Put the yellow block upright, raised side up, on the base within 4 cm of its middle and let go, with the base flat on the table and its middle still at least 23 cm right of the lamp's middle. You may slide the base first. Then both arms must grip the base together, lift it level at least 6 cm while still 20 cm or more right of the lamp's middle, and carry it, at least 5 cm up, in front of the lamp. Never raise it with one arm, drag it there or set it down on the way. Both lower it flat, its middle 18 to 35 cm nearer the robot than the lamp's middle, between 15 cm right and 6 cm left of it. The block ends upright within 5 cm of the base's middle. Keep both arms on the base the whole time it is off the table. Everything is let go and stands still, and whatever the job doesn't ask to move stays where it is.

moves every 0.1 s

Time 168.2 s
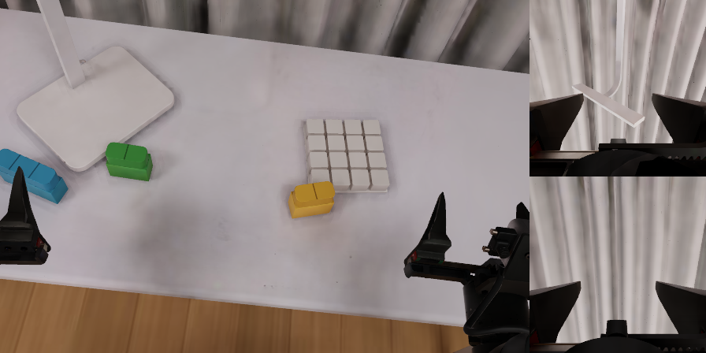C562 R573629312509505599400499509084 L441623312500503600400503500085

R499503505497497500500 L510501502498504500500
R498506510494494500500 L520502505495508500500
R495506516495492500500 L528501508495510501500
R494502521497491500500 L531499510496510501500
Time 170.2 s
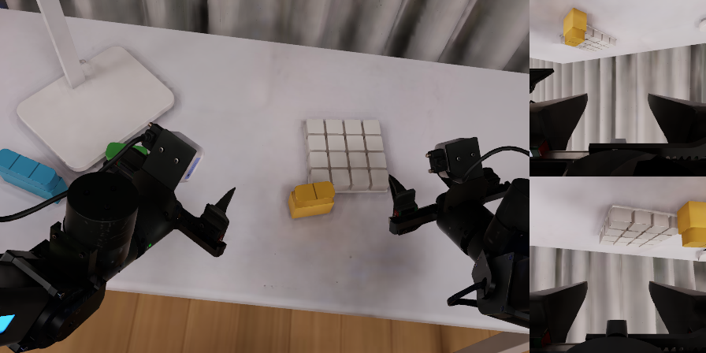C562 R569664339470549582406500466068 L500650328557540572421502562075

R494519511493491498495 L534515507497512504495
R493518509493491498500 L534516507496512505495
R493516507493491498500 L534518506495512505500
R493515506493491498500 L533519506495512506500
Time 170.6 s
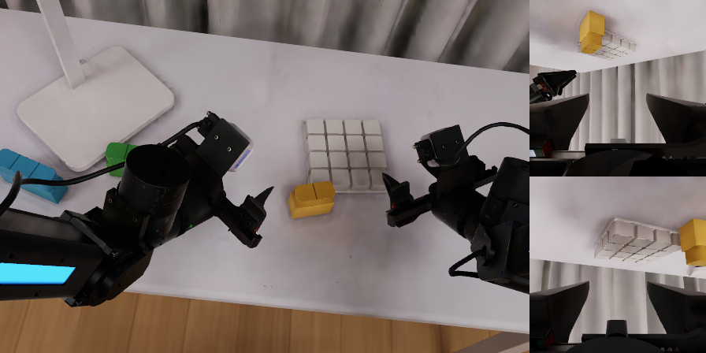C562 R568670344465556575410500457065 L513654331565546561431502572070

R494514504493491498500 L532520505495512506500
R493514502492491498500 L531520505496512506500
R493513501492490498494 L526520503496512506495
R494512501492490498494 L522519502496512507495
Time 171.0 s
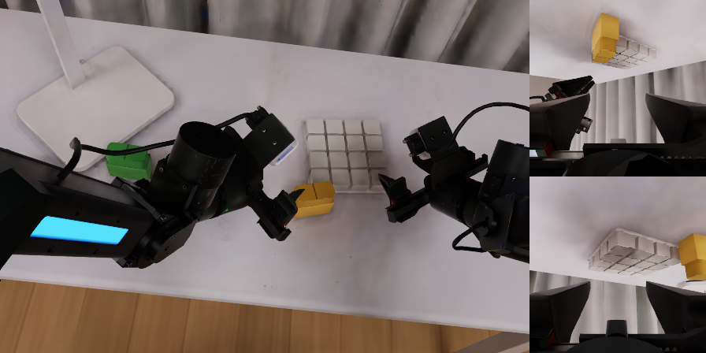C562 R567674346461564566414501449061 L524660334569553549442501581067

R494511500493491498495 L518518501496512507500
R494510499493491497500 L515518500496512507500
R494509499493491497500 L511517498496512507500
R495509499493491497500 L508516498496512507500
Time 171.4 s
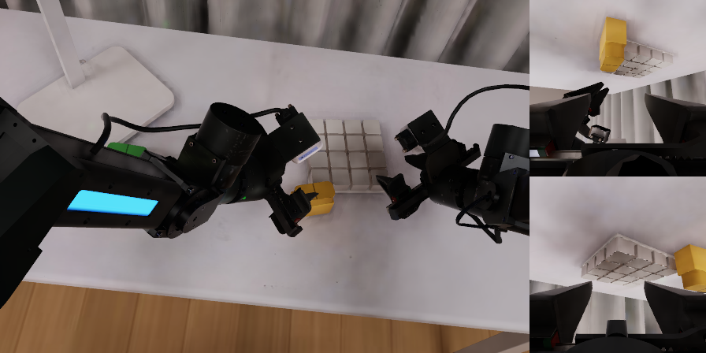C562 R566676347458571557420500440058 L530664335571560537454500589066

R496509498492492496500 L506515498496513507495
R496509497492492496500 L504515498497513507495
R497509497493492496494 L502514497497512507500
R497509497493492496494 L502514496497512507500
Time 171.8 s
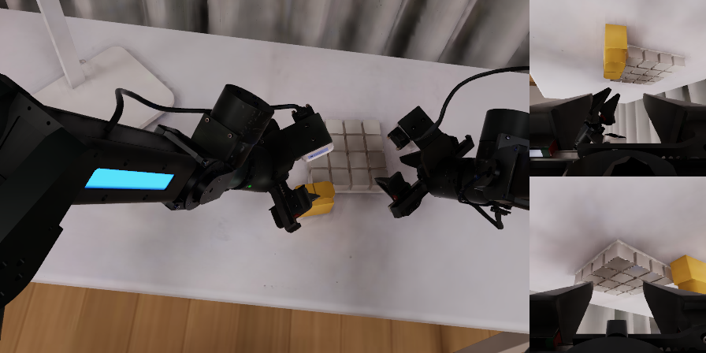C562 R566678347457577547426500433054 L532667336571566525467500594062

R497509497493492495495 L501514496497512507500
R496508497493492495500 L501514495497513507500
R496509497495494498500 L500514496497509504500
R496508498497497500500 L500513496497505502500
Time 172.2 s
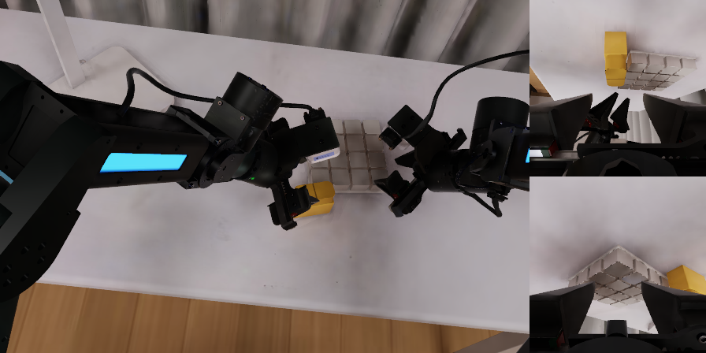C562 R566680347459582540432501427051 L533670336569571516478500598062

R497506498 L500510497
R497503499 L500506498
R498503499 L500505497
R498503499 L500505497
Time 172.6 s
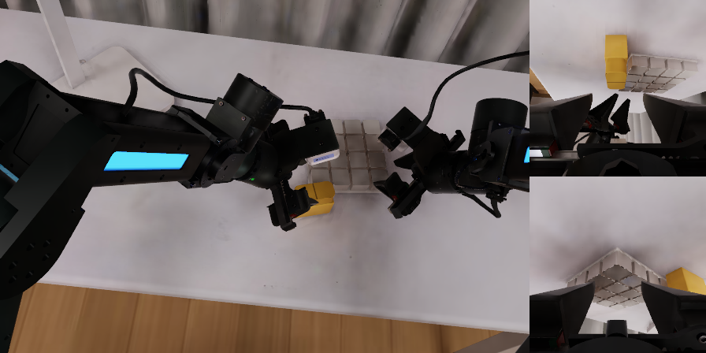C562 R566681347458582539432500427051 L533671336569571515478500598062

R498503499 L499505497
R498501499 L499504498
R498500499 L499503499
R498500500
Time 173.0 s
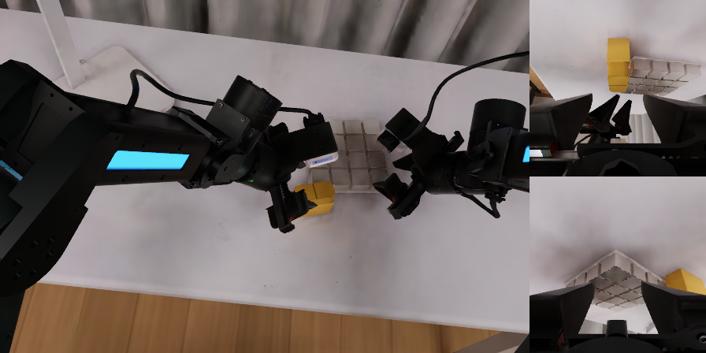C562 R565681346458582538432500427051 L533672335569571514479501598062

hold
hold
hold
hold
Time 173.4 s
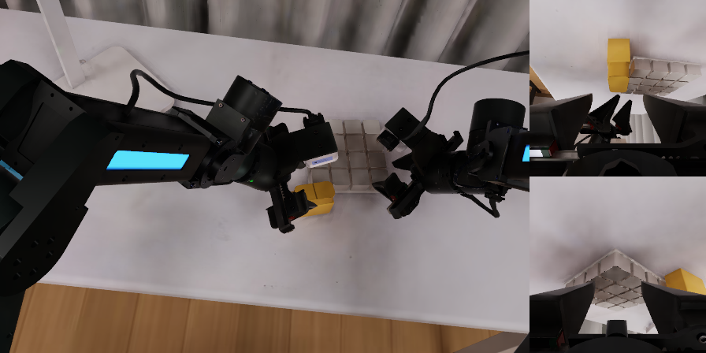C562 R565681346458582538432499427051 L533672335569571514479501598062

hold
hold
R500504500 L501503500
R500508501 L502506501
R500509502 L504511501
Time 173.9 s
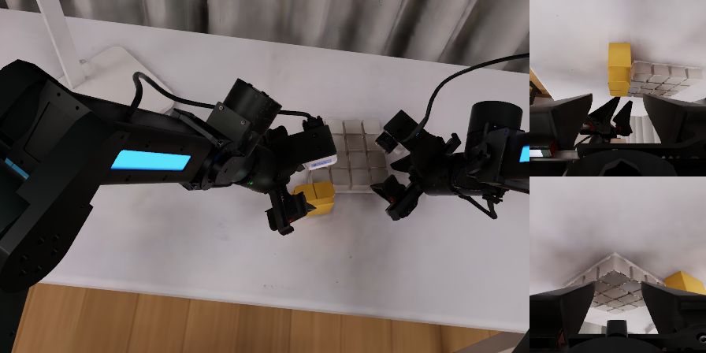C562 R565683346457582538432499426051 L533674335568572513479502598062

R500508502 L507513502
R500506502 L508513502
R500506502 L508512503
R500506501 L507510504
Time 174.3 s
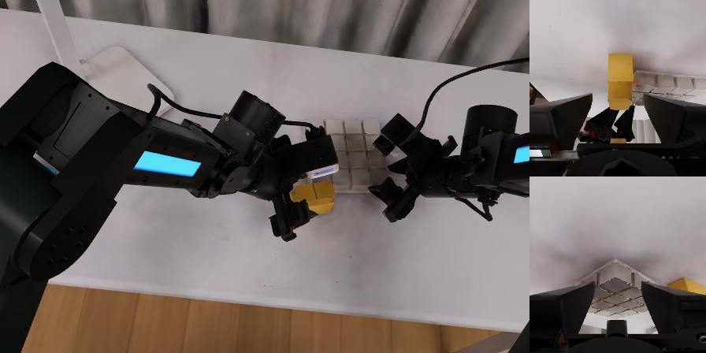C562 R565686347457582538432499426051 L535680335569572512480502598062

R500506501 L506510503
R501506501500501500487 L505508503502499499480
R501507501500501500487 L504507503502499500480
R501505501500500500460 L503504503501499500460
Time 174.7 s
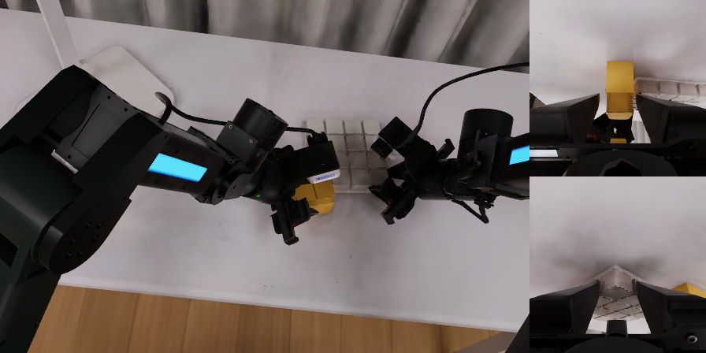C562 R565688347457582538432499426032 L536683335569571513480502598037

R501502501501500499461 L502502502501499500460
R501500501501500499475 L501499502501499500471
R501500501501500499475 L501500502501499500472
R501501501500500499475 L501491502501499500472
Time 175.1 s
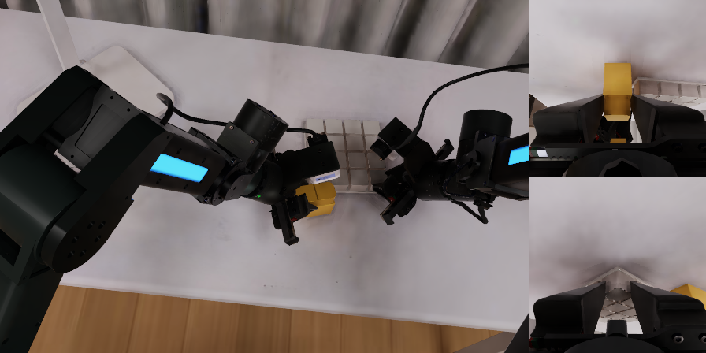C562 R565688347457582538432499426026 L536684335569571513480501598029

L501484502501499500472
R501502501 L501480501
R501502500 L501486501
L500489501
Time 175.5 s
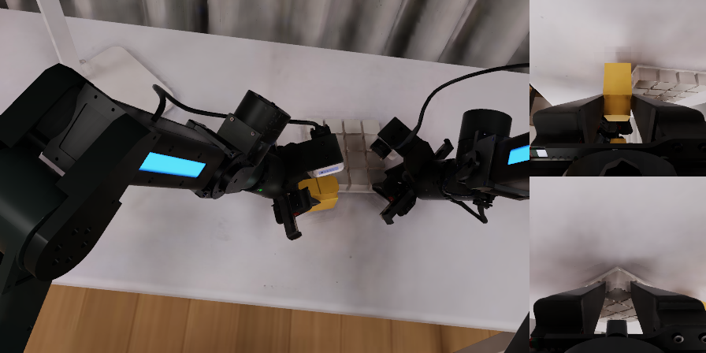C562 R564688347457582538432499426026 L537679335569571513480501598029

R501502500 L500489501
R501502500 L501488502
R501502500 L501488502
L501489501
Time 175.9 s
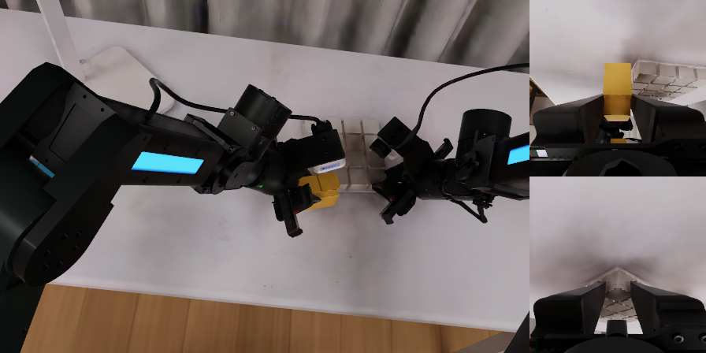C562 R564688347457582538432499426026 L536676335569571513480501598029

R501501499 L501488501
R502501499 L501489502
R502501499 L501493502
R502501499 L500495502
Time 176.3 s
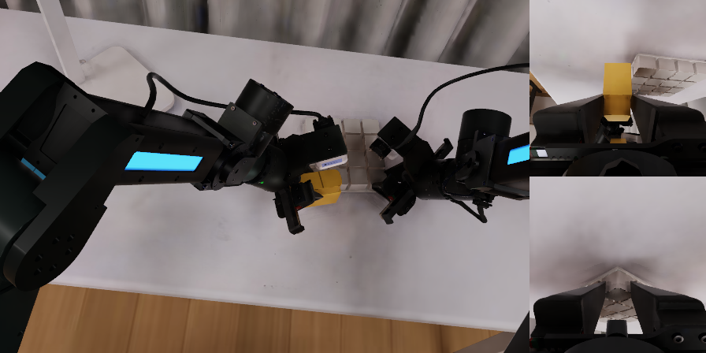C562 R564688347457582538433499426026 L537674335569571513480501598029

L500496501
L500496502
L501497502
L501497502
L501497501
L501497500
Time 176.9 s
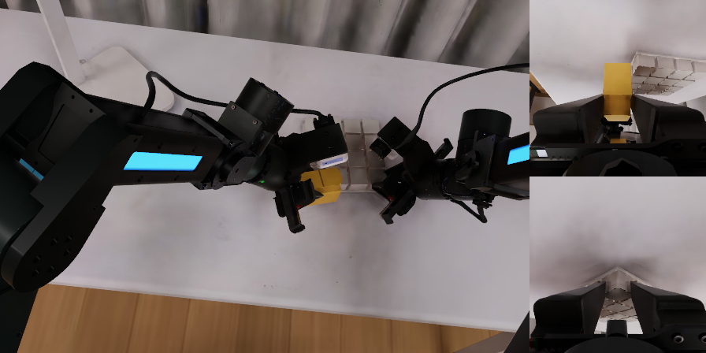C562 R564688347457582538433499426026 L537673336569571514480501598029

L500499500
hold
hold
R498501500500495500490 L500500505500498500490
R494501501500490500490 L500500510500496500490
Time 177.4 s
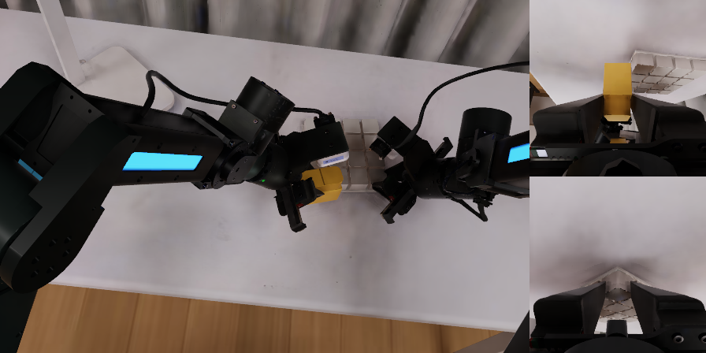C562 R564688348457582537435499424026 L537672337569571515478500598029

R490501501500485500490 L500500515500495500490
R486501500500482501490 L498503518499495501490
R483501498499482501490 L497503518499495501490
R482501496499483502490 L497503516499495501490
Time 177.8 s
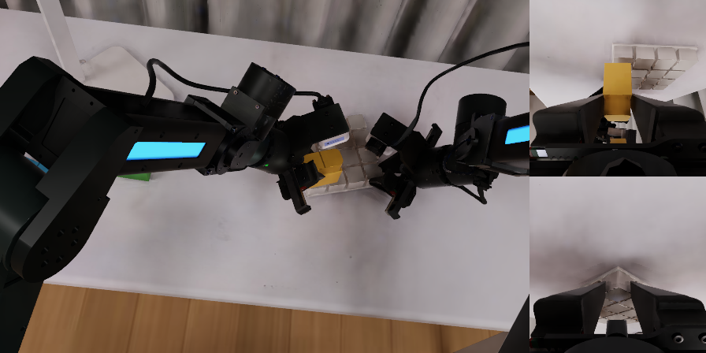C562 R562688350452583529449501414026 L537672343568571519472500596029

R483501495499485502490 L498504513499496500490
R484501495499487503490 L499504512499496500490
R485501496499489503490 L499504512499495500490
R485501496499490503490 L499503511500495501490
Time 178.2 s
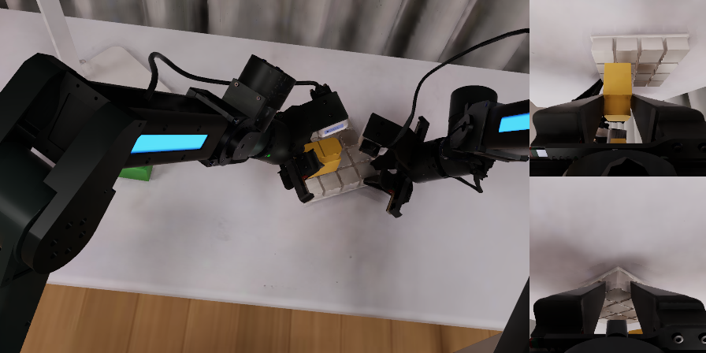C562 R560688350449583523461501408026 L537672348567571523467500594029

R486501496499491503490 L498504510500495501490
R487501496498492503490 L498505509499495500490
R488501496498493502490 L499506508499495500490
R488501496499493502490 L499505508500495500490
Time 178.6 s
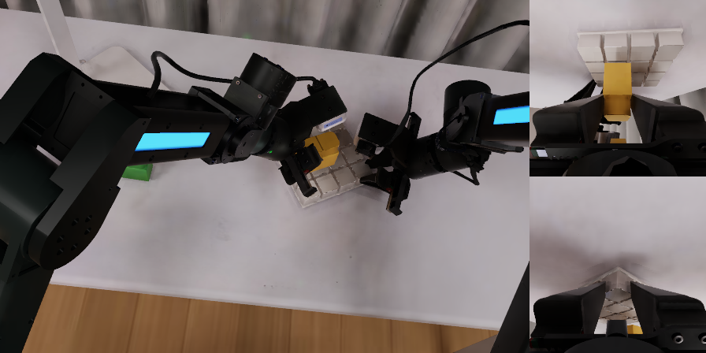C562 R558688351447583518468501405026 L536673350565571526462501592029

R488501496499494503490 L499504507500495500490
R489501496499494503490 L500505506500495500490
R488500497499494503490 L500505505500495500490
R488501497499494503490 L501505504500495500490
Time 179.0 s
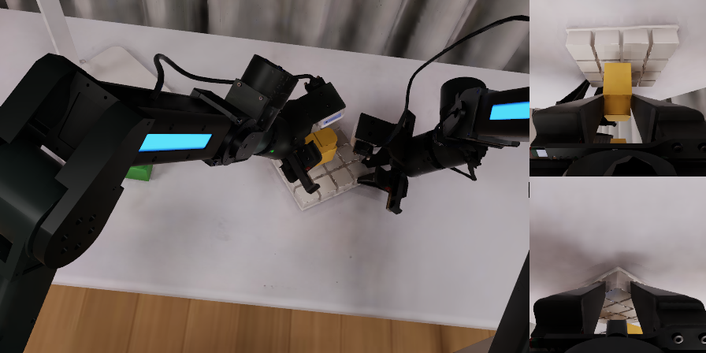C562 R557688351446583516473501404026 L536674352563571530456501590029

R489500496499495503525 L501506504500495500490
R491499496499497503525 L500507503500495500490
R491498497499498503520 L499508502500495500490
R492496500500499503500 L500508502500495500490
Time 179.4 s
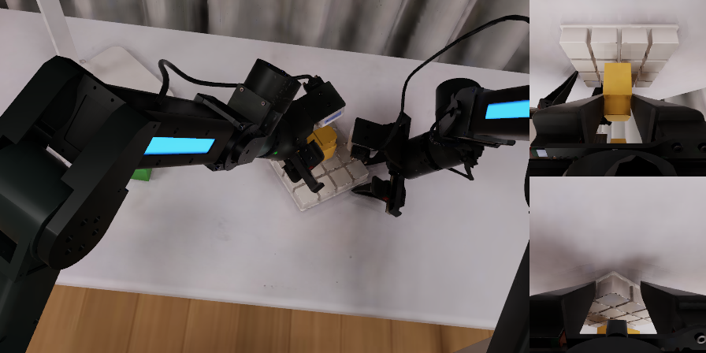C562 R556690349448584513476500403049 L536675353561571534451501587029

R491495501501499505500 L500508501
R491495501501499505500 L500508500
R491494501501499505500 L499508500
R491495501500499505500 L499508500
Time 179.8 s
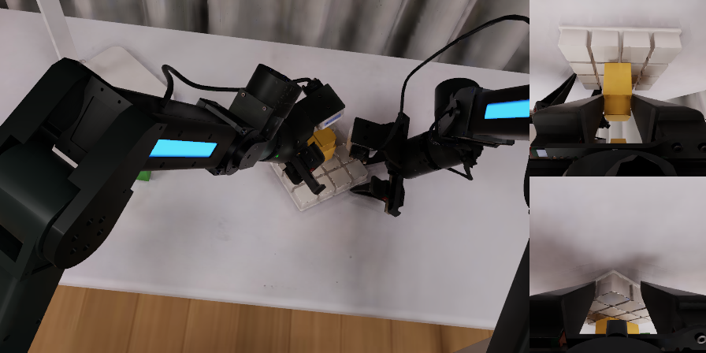C562 R555689349446583513477500403049 L536676353561571535449501586029

R494496501500500504500 L499506500
R497497501 L499505500
L499504500
L499504500
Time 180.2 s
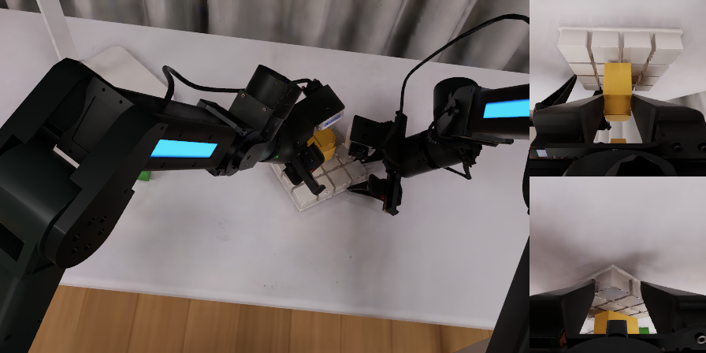C562 R554689349444582512477499403049 L537677353561571535449501586029

L499504500
L499504500
L499502500
hold
